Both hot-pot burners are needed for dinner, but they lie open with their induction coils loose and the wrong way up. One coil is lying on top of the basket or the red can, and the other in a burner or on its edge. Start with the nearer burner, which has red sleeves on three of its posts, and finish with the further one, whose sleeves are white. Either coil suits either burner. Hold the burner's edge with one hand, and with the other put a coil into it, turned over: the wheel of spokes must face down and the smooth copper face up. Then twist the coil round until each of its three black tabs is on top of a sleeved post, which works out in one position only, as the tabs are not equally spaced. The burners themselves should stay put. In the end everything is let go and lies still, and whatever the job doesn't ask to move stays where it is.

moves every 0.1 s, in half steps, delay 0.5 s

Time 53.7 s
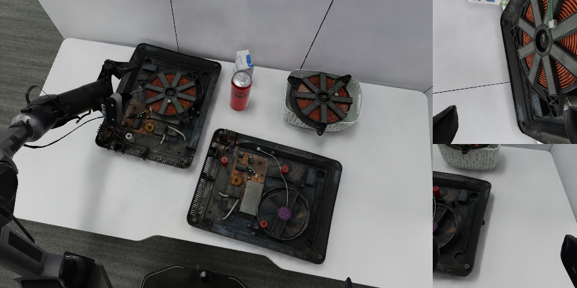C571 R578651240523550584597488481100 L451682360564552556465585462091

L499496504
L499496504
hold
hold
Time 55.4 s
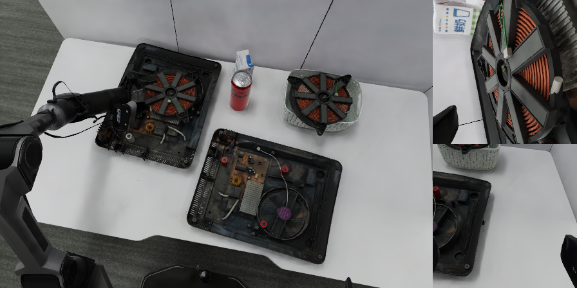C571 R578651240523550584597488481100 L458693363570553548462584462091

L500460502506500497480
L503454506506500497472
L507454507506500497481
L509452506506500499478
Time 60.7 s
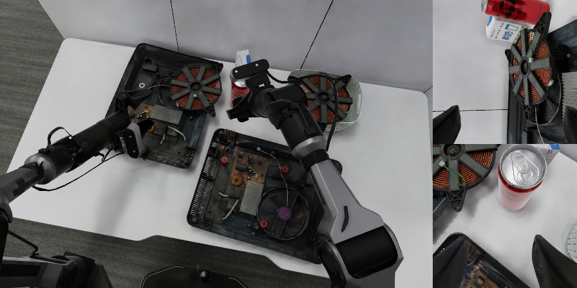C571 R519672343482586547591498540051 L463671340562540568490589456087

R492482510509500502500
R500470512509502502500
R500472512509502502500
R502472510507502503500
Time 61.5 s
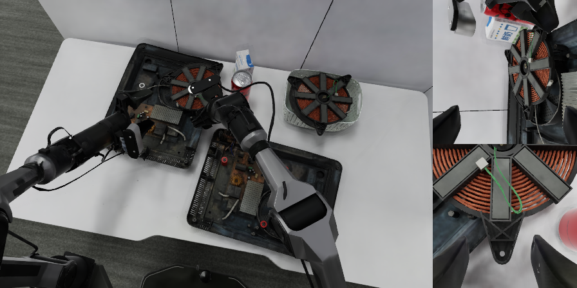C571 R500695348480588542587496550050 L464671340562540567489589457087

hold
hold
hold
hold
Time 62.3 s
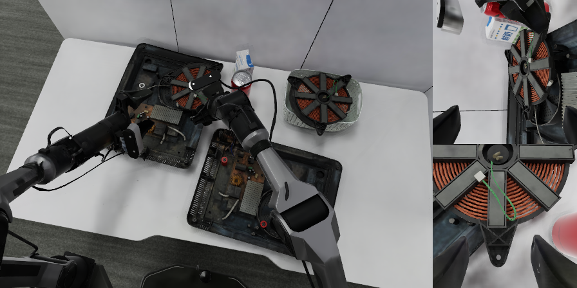C571 R500691350479587545587496549050 L464671340562540567489589456087

R502548491496500501500
R502536491
R503526493
R501518494
R501516494
R501518494
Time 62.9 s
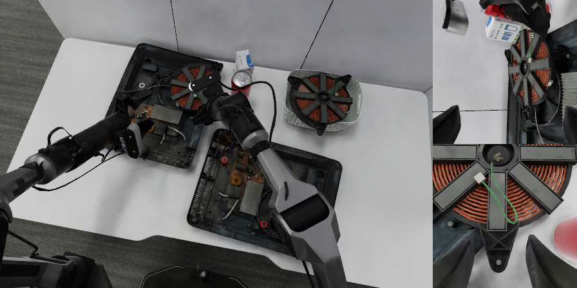C571 R500694350478586546587496549040 L464671340562540567489589456087

R501516494496500499472
R501514494498500498472
R501512496498500498486
R501512496498500498490
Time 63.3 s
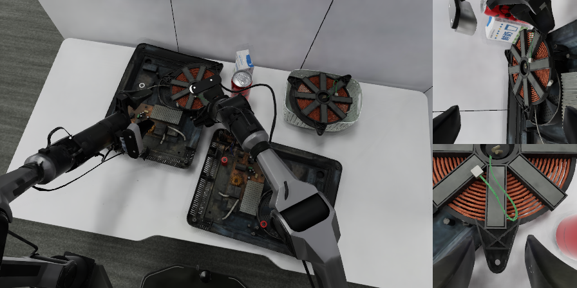C571 R500695350478586546587496549040 L464671340562540567489589456087

R501510496498500498490
R501510496498500498490
R501510496
R501508496
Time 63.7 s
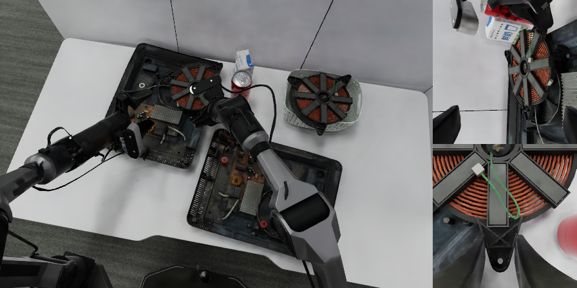C571 R500696350478586546587496549023 L464671340562540567489589456087

R499506496
R499506496
R502506498
R502504498
R502504498
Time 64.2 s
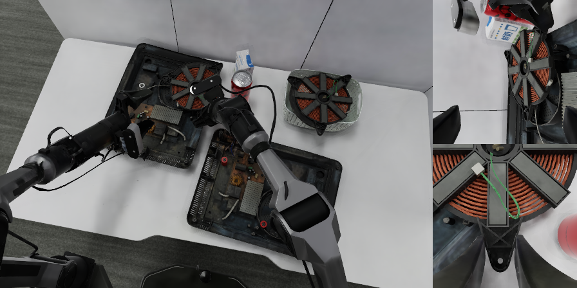C571 R500696350478586546587496549023 L464671340562540567489589456087

R502504498
R502504498
R502504498
hold
R502504498
hold
R502484500
R502466500
R495456495504504501490
R488448490509506504500
R484452481511510506500
R475456468511510506500
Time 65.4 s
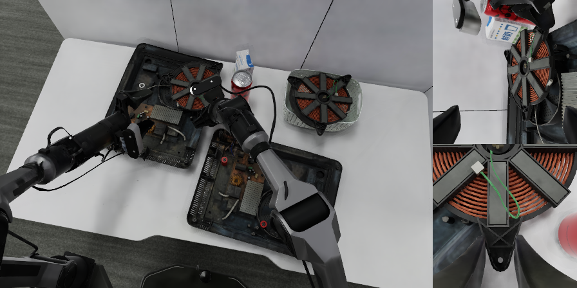C571 R501696350478586546587496549023 L464671340562540567489589456087

R500500500500500500500
R500500500500500500500
R502490508
R498476509507502505500
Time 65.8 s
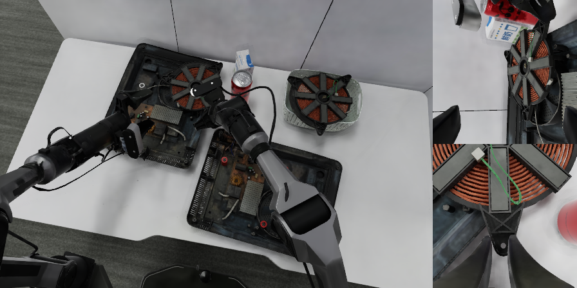C571 R502696346481588543588496547012 L464671340562540567489589456087

R494468511509502506500
R492466514509500506500
R491462516509500506500
R489460518511500506500
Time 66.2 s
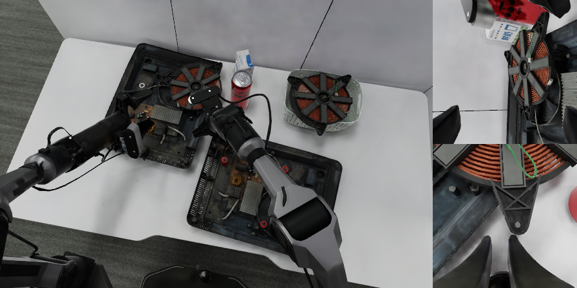C571 R502699342485590540589494546012 L464671340562540567489589456087

R489462516511500506500
R491468514509500506500
R494478511507500505500
R497490507
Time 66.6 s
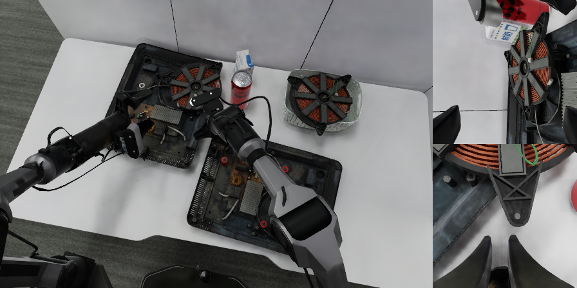C571 R502700341486591539589495545012 L464671340562540567489589456087

hold
hold
hold
R508502500496494501515
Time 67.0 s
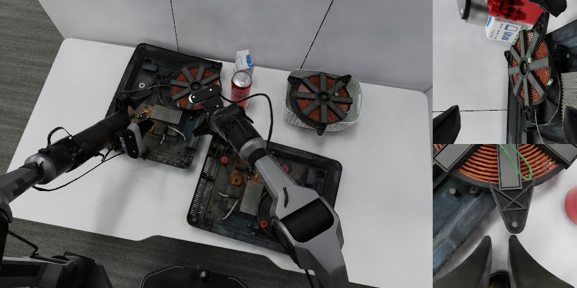C571 R501696343483589543589495545012 L464671340562540567489589456087

R517504503494486503515
R520512506496486501511
R518522507496488499500
R509528506495494497500
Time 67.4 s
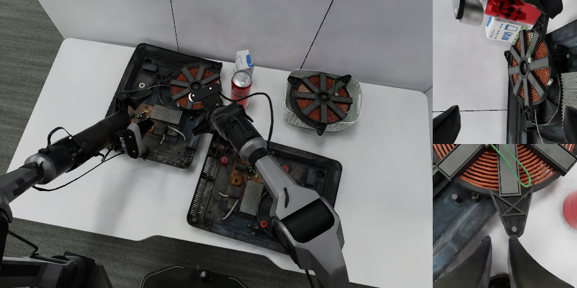C571 R501695343483588543589495545012 L464671340562540567489589456087

R501534504493496497500
R492528510496498499500
R491520514
R493514507496500499494
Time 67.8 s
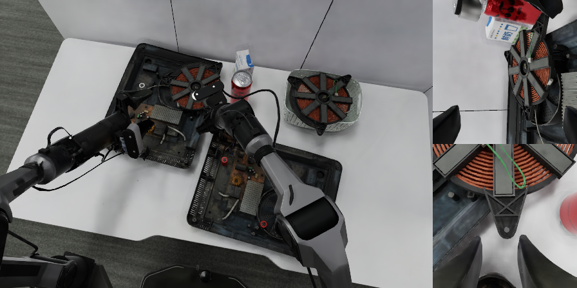C571 R504695344480589542586496550030 L464671340562540567489589456087

R498514498496500499494
R500518492494500499473
R502518491493500497476
R502518491493500497478
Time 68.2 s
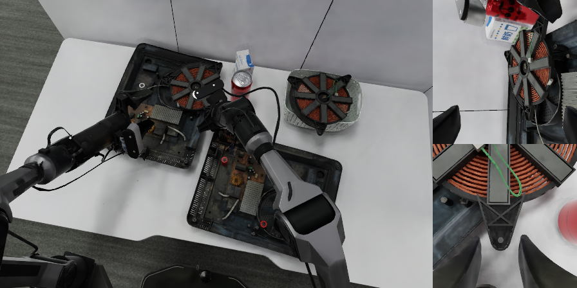C571 R503697347479588542586496552030 L464671340562540567489589456087

R502518491494500499478
R503518493494500499478
R502516491
R500516492
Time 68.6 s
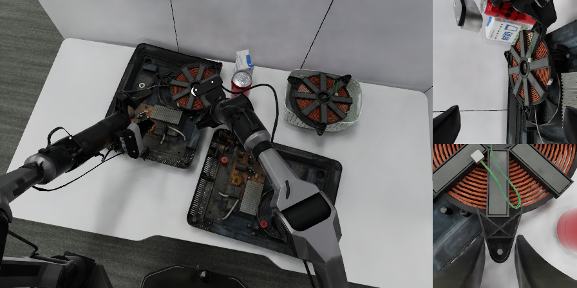C571 R502697348478588543586496551023 L464671340562540567489589456087

R503514493
R503514493
R501510496
R500506500500498498486
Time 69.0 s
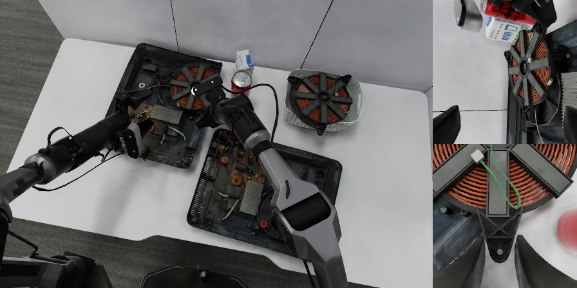C571 R502697348478588542586497551023 L464671340562540567489589456087

R501508504
R507510505
R507510505
R507508505
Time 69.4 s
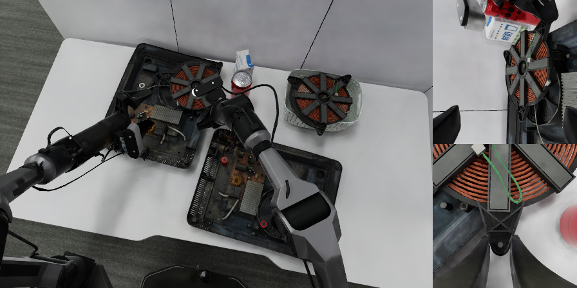C571 R502697347478589540586498552004 L464671340562540567489589456087

R505500507504500499518
R503490507507500503518
R502486510511500504527
R502482510511500504516
